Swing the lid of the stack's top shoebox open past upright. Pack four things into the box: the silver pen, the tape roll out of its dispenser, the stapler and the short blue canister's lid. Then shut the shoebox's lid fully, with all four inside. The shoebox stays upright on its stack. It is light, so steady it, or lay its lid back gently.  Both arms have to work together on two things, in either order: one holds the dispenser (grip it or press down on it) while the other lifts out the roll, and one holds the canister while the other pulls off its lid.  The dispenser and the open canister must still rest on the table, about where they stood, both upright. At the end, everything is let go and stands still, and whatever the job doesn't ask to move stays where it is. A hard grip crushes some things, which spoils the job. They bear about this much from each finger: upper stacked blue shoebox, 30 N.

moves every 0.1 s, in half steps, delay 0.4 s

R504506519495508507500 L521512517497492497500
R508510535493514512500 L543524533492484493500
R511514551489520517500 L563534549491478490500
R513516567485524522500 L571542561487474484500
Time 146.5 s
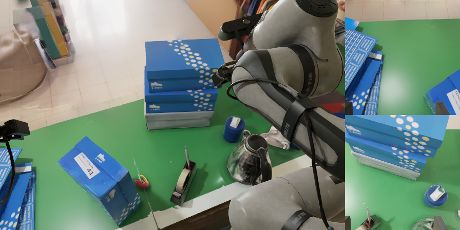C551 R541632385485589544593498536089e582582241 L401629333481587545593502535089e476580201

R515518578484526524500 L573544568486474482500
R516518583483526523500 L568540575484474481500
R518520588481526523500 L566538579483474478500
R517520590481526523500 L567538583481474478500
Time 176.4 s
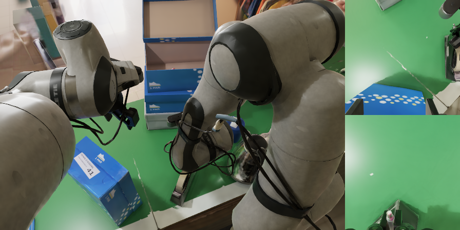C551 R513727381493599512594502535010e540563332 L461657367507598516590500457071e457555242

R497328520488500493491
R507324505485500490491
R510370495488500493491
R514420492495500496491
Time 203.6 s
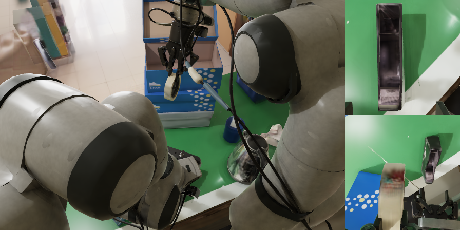C551 R499649409481588456593502463022e548560329 L505723345517595525591495459089e468565292

R459486585519478490490
R458492589521476491490
R458496595522476493490
R458498595522476493490
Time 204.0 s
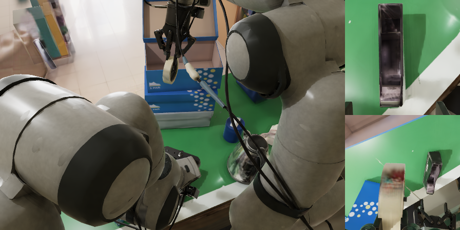C551 R498641421486592464595503468022e546563334 L505721344517595526591495459089e467564290

R456508599521476495490
R453518602521476495490
R454524594521478495490
R454548581517480496490
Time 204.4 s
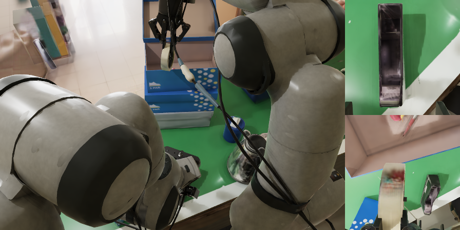C551 R495639433493596474597501477022e542567340 L505721344517595526591495459089e467564290

R457568567514484497490
R461572553510486497490
R468584535504488500490
R471590519502490501490
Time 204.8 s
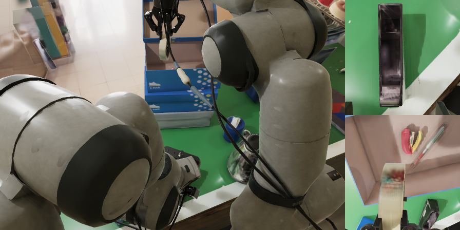C551 R492641446497599484599500485022e538572347 L505721344517595526591495459089e467564290

R475570510502492501490
R478572500502492501490
R480568497502492501490
R479566492502492501490
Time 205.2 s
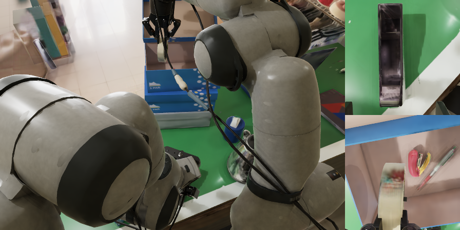C551 R490653453499599487599499488022e536576351 L505721344517595526591495459089e467564290

R480550490500494500490
R480546490500494500490
R480540490502494501490
R479540492502494501490
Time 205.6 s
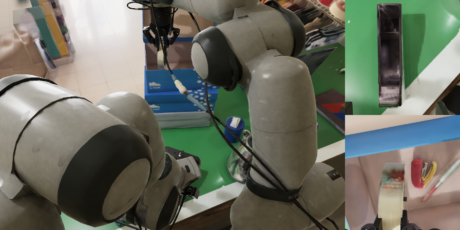C551 R490662454499599488599500488022e535578353 L505722344517595526591495459089e467564290

R480538490500494500490
R478534490500492500490
R478532492500492500490
R479532492502494501490
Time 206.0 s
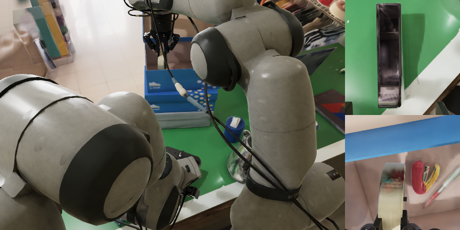C551 R490667454499599488599499488022e535579353 L505722344517595525591495459089e467565291

R479532492502494501490
R480528490501494503490
R480520490499494502490
R480516490499494502490
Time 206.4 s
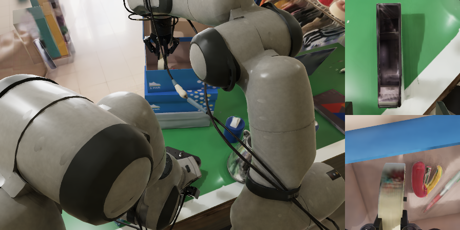C551 R490670454499599488599499488021e535579353 L505722344517595525591495459089e467565291

R479512492499494502521
R479512492499494502521
R479512492499494502521
R481510493500494500513
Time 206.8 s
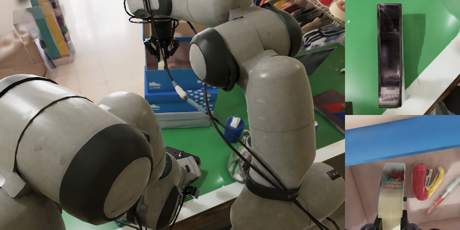C551 R490672454499599488599499488021e534579353 L505722344517595525591495459089e467565291

R485508494
R491506496
hold
hold
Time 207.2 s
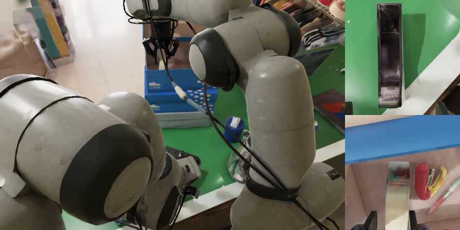C551 R488673453499599488599499490042e534580353 L505722344517595525591495459089e467565291

R504498501
R504498501
R504498501
R504498501
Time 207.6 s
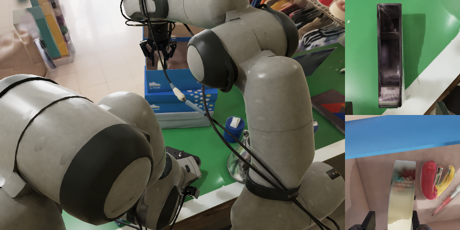C551 R487674453500599488600499491043e533580353 L505722344517595525591495459089e467565291

R504498501
hold
hold
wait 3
R500468500
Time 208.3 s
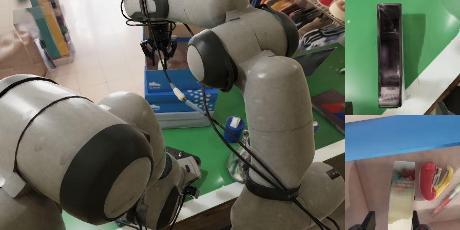C551 R487674453500599488600499491043e534580353 L505722344517595526591495459089e467565291

R503438499
R503416497
R519402488
R535402481
R543412476
R561436468495504502500
R578458459492508505500
R587476450489510507500
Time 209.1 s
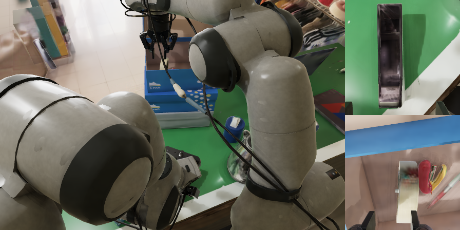C551 R488662453499599489600500491043e535577351 L505722344517595526591495459089e467565291

R591492440485512511500
R588498433484516515500
R583502429483518517500
R581502428485518518500
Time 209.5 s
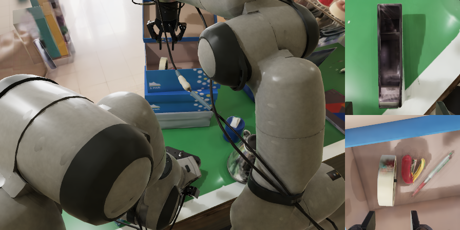C551 R498654452498599489599500488043e539572347 L505722344517595526591495459089e467565291

R578502429485518518500
R576500430487518518500
R573502431487518517500
R573504431487518517500
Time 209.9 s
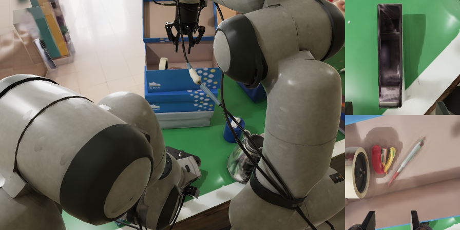C551 R513654445492598482598505480043e546568343 L505722344517595526591495459089e467565291

R570504433487520517500
R568512434485524518506
R567518436482526519506
R563522440481528521500
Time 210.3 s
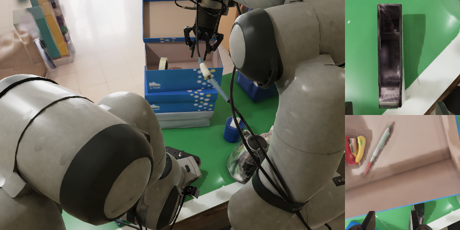C551 R527656438484596478595509471043e551564338 L505722344517595526591495459089e467565291

R560530444481530521508 L512490524
R557534447482532519508 L524482550503502499500
R550534448483530517506 L535476567503502497500
R548538452484530515510 L542468576498502495500
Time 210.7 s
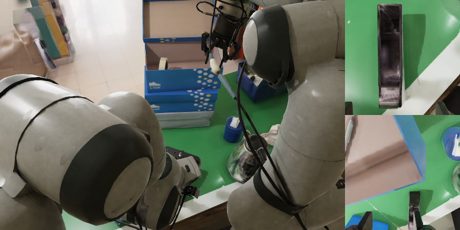C551 R539659431474593473590513459049e556562335 L505722344517595526591495459089e468565291

R550540459486530514510 L543462578493502491500
R552544464486530514508 L541456579491502490500
R552550477486530514522 L540450581489504489500
R549556489485532516522 L538448581487506489500
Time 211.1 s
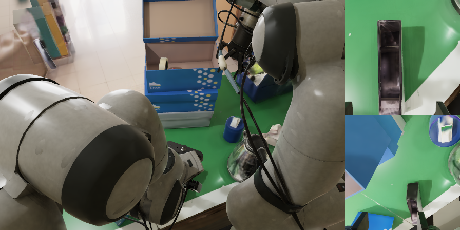C551 R550666424464588470582515444060e560562335 L509719351518594528591495459089e467565291

R546560496484532515522 L542448576487506489500
R539564504483532517516 L548458578489506489500
R533564508480532518507 L554468578492506488500
R529560513480530518500 L561478576492506488500
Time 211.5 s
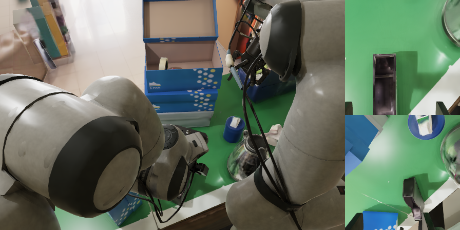C551 R559673419455584470572514432073e563563336 L515712363524594525590488459089e463564292

R528560517480530520500 L567496577495504492500
R526560521480530520500 L570512580498502493500
R526560523478528519500 L572524581500502494500
R523570524478528519500 L570534582503500497500
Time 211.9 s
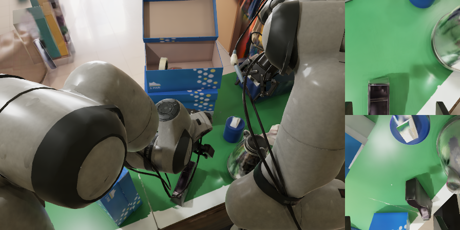C551 R566683418445578472559513420089e566567343 L522705373529593522589482458089e460565294

R522578527478528519500 L567538588506498500500
R522584527476530519500 L566538591508496501500
R517588528477526517500 L567534594513494501500
R513590528479522516500 L564532597513494501500
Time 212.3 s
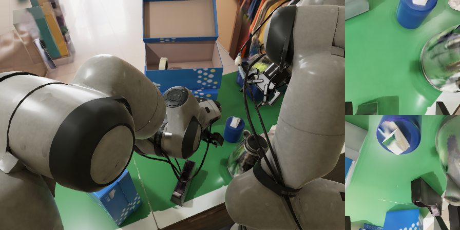C551 R571693418435571474547510412089e570574351 L532704383533592523587480456089e463569300

R508590531481520516500 L561530598512494502500
R501590530484516513500 L563528599512494502488
R499590530485512511500 L563524599510494502488
R498584529488510510500 L560522591507494503491
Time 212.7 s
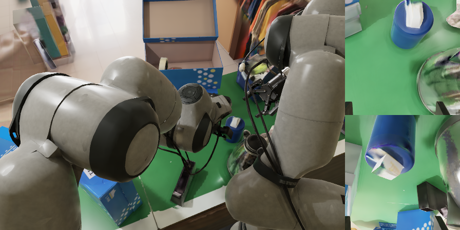C551 R575707419427565477535506407089e575584360 L541707393532591528588483455089e470576305

R498562529491508507500 L544522575504496501500
R496536528493508506500 L539526562501496503483
R495514526494506504500 L532528551499496504483
R495498524496506505500 L528528545497496503486
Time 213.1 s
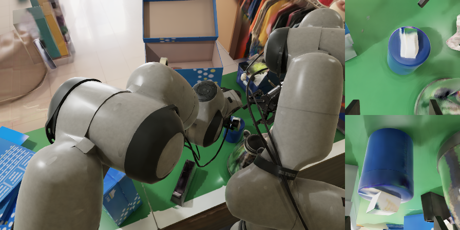C551 R576721420424561477530502405089e579594367 L551708404532589534588485456077e478582309

R494492521496506505500 L526526540497496503500
R493492519496506505500 L521524536497496503500
R492494516493506506500 L513524533497496503500
R493496512496506505500 L510524530497496503500
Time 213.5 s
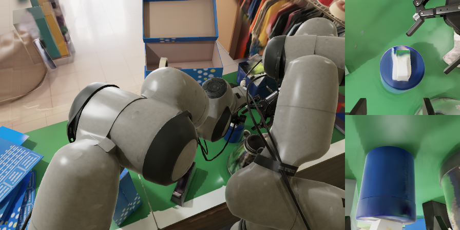C551 R577727421423560476530501405089e581600369 L558710410532588535589486456060e483588311

R495500509497504503500 L508522529497494503500
R499500504 L506522528499494504500
L506522528498496506500
L502520524498496506500
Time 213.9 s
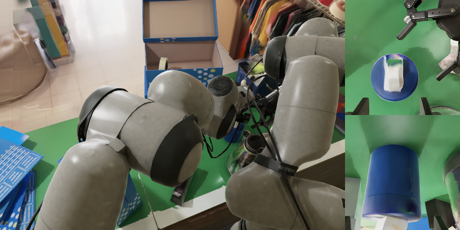C551 R576726423422559477528500404089e581601369 L562711412532588535588485456060e485591312

L496518522496496505500
L490518520497496503500
L487518518497496503500
L487518518497496503500
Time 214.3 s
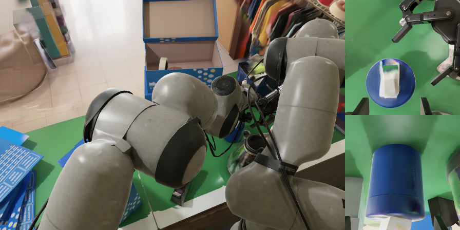C551 R576726423421558478527500404089e582602370 L565711413532588535589485456060e487593313

L487516518499496504500
L487514517
L491510512
L498506506
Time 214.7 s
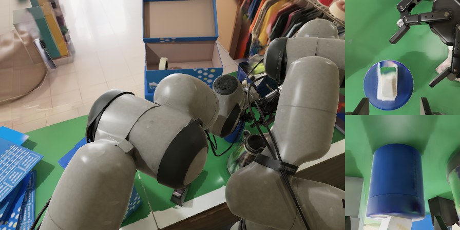C551 R576726423421558478527500404089e582602370 L565712414532588535589485456060e487594313

hold
L503498497
L501496496
L501498496
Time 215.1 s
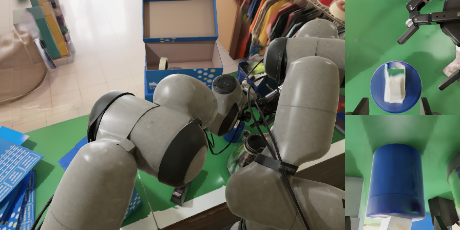C551 R576726423421558478527500404089e582602370 L563714416530589535590487458060e487596314

L502498494
L502498494
L502498494
L501498496
L500498496
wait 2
R489514496 L505514504
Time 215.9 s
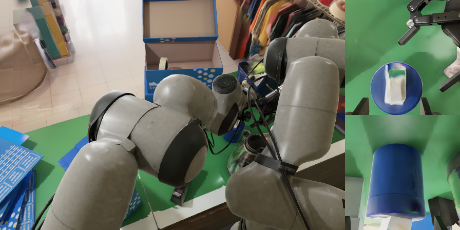C551 R576726423421558478527500404089e582602370 L563714416530589535590487458060e487596314

R479530492 L513530511
R469546491 L518546520
R465558491 L526558527
R465566491 L530564535500498500500
R467570492 L531566537
R469570492 L525548535
R471568493 L517530530
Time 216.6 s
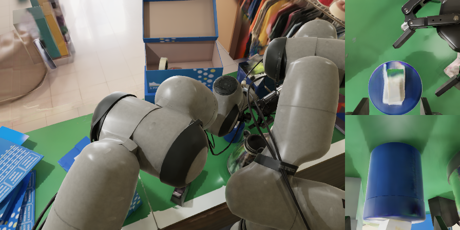C551 R573729422421557477527499404089e581602370 L564717416530589534590486458060e488599315

R480552497 L510516523
R490538498 L506508519
R499524502 L503504516502498501460
R503518503 L501506513502498501460
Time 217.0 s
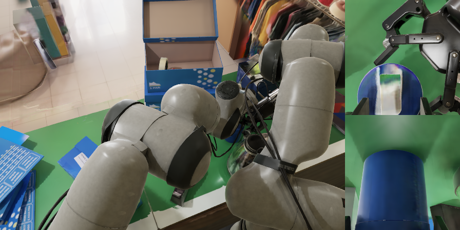C551 R567736420421557477527498404089e580605372 L568725419530589534590486458060e491606318

R503516503 L500506511502498501460
R503516503 L500508506502500501460
R501514503 L501506503500500500462
R500512500 L500504500500500500471
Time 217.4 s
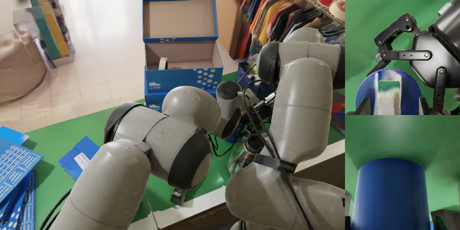C551 R566739420421557477527498404089e579607373 L568725420530589534590486458047e491608318

R500508500 L501504498500500500477
R499504502 L499504497500500500477
L499504497500500500477
L499504497
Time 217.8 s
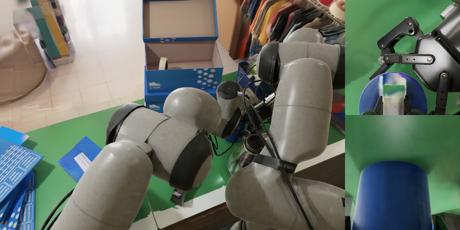C551 R566741420422558478527500404089e579607373 L568725422529589535590486459023e492609318

L499504497
L499504497
L499504497
L499504497
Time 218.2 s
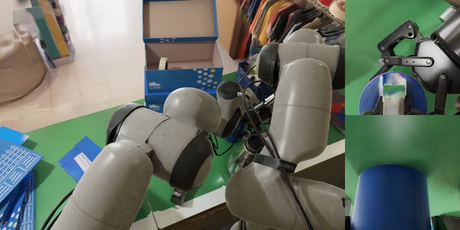C551 R566741420422558478527500404089e579608373 L568725422529589535590487459023e492609318

L499504497
R501500498499500502460 L499504497
R501500498497500501460 L499504497
R501500498497500501460 L499504497
R500500500499500502460 L501504496
R500500500499500502460 L501504496
R500500500499500502460 L501504496
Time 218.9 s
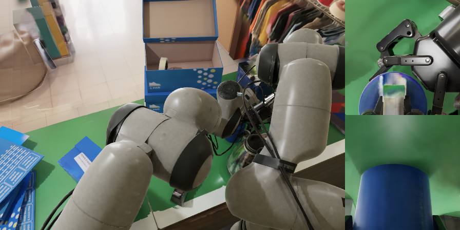C551 R566741420422558478528500404080e579608373 L568725422529589535590487459023e492609318

L501504496
L501502496
L501502496
L501502496
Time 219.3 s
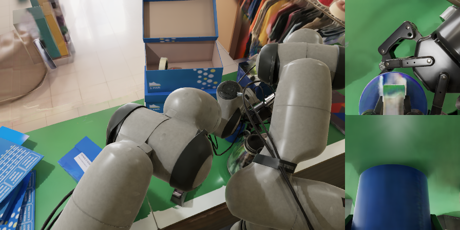C551 R566741420422558478528500404081e579608373 L568725422529589535590487459023e492609318

L501492496
L501480496
L490456488
L481436482
L478428479
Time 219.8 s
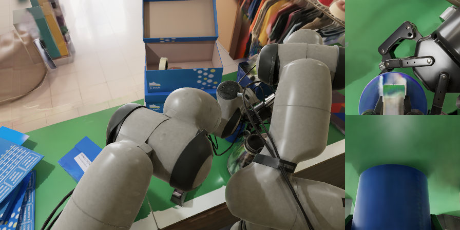C551 R566741420421557477528500404081e580608373 L568725422529589535590487459023e492609318

L471416474
R507502505 L468408473
R510506508502502494490 L468404473
R515510510503502493490 L466404470
R511502506 L468414473
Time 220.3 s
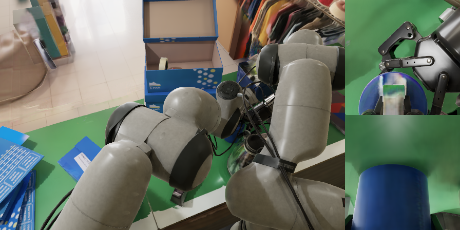C551 R564740419420555476528499404081e580609373 L567724421529589535590487459023e491607317

R507500503 L466428476
L469440480
L470444482
L474444484
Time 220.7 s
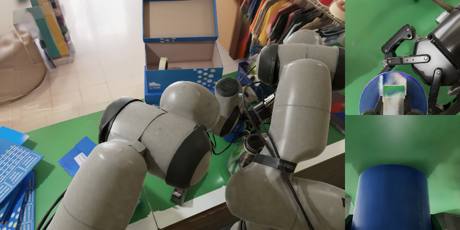C551 R565741421421557477528500404081e580609373 L565717419529589536590487459023e490601316

L478446485
L483448489
L486452491
L488456493
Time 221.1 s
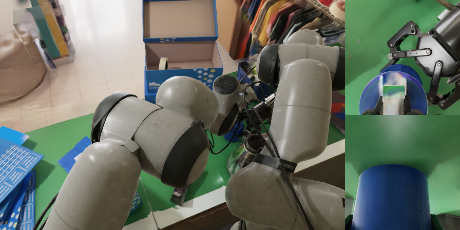C551 R566741421421557477527500404081e580609373 L562715417528589535591487459023e488597314

L489458494
R500500496 L489458496
R500500496 L491460496
R500500496 L493470495
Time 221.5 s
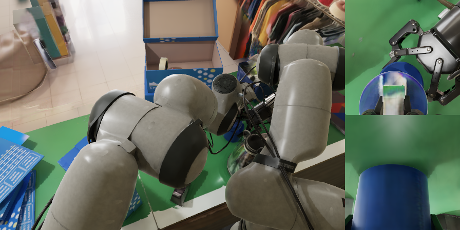C551 R566741421421557477527500404081e580609373 L562713416528589535591487460023e487595313

R498500495 L498484495
R498500495 L500496496
R498500495 L501504498
R498500495 L502506501
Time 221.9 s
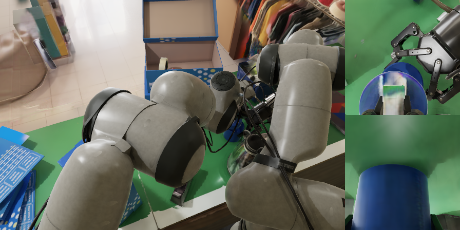C551 R566741421421557478527500404081e580608373 L560709416529589536590487459023e486592312

R498500495 L503506503
R498500495 L502504505
R498500495 L502504505
R498500495 L502502505
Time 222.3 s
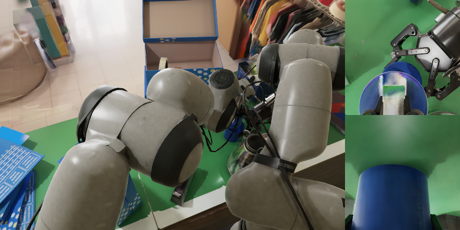C551 R566741421421558478527500404081e580608373 L560708415530589535590486458023e485590312

R498500495 L504502506
R498500495 L504502506
R498500495 L504502506
L503502508
L504502506
L502502505
L502504505
L501504503
hold
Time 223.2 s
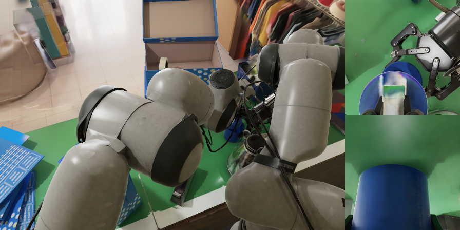C551 R566741420422558477527500404081e580608373 L560708415529589535590486458023e485591312

hold
hold
hold
hold
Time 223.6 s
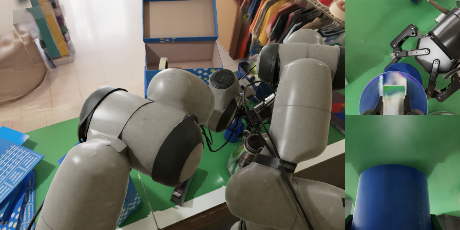C551 R566741420422558477527500404081e580608373 L560708415529589535590486458023e485591312

R500500500500500500514 L484472503498502499490
R500500500500500500509 L471446504496504499490
R499500502500500500509 L458424503496506499490
R502500505 L450406502494508498490
R505498510 L448400497494508498490
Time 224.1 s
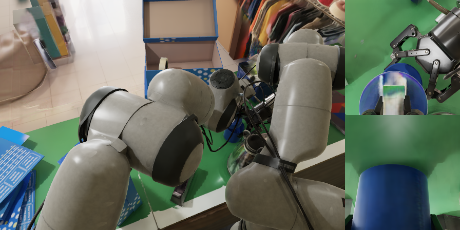C551 R566741420421558477528500404081e580608373 L560708416530589535590486459023e484590312

R506496513 L449402489492510499490
R523474517 L443394487492512499490
R538450523 L437384487490514498490
R549424523 L431372489490514498490
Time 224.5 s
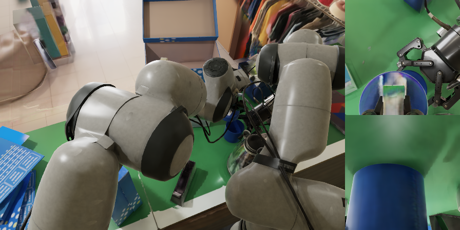C551 R565741419421557476528499404090e579608373 L555697420532589533589484457023e479586312

R552404520 L430366493490514498490
R547384518 L434362494494514500490
R540372513 L440364494496512500490
R523358517495506507500 L443374510499510502490
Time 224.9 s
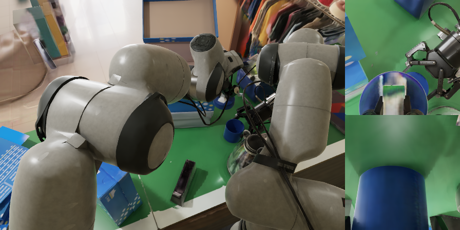C551 R569739421422559477528499404090e580606372 L547682422535590528586481453023e471579309

R509350522493510508500 L443384527503508503490
R499360525490514509500 L451418550506508507490
R495372526490514509500 L456448565510506508490
R495388524490514509500 L463474576509506510490
